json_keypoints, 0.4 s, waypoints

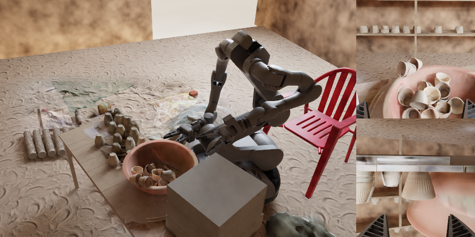R 414 -82 65, 94 33 -1, -33 94 -1, 77. L 346 249 259, 94 -2 -34, -1 -100 2, 119. Camera 912 1414 1310, -29 -77 -56, -94 35 0
{"right": {"points": [300.6, -121.8, 66.7, 429.8, -127.8, 65.3, 397.8, -36.4, 64.7]}, "left": {"points": [233.3, 251.6, 299.7, 345.5, 179.9, 260.7, 347.0, 318.9, 257.4]}}

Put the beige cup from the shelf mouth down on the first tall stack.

{"right": {"points": [313.6, -116.9, 54.2, 443.1, -123.6, 53.0, 410.5, -30.8, 52.8]}, "left": {"points": [233.3, 251.6, 299.7, 345.5, 180.0, 260.7, 347.0, 318.8, 257.4]}}
